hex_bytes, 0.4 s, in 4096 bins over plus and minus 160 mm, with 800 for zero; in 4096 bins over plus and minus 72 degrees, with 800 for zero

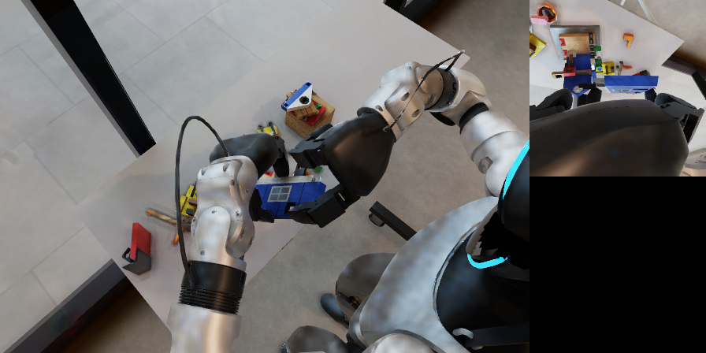R 60 438 183, -49 87 3, -29 -13 -95, 92, tips -25 29 129, -30 135 124, -51 43 53. L 18 472 185, 46 84 -28, 28 16 95, 66, tips 22 39 129, 21 113 127, 47 33 51. Camera 719, 0 91 41, 100 0 0

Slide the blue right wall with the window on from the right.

8008008008008008000438008008008008008008008008007FC803801800800800924800800800800800800800800800
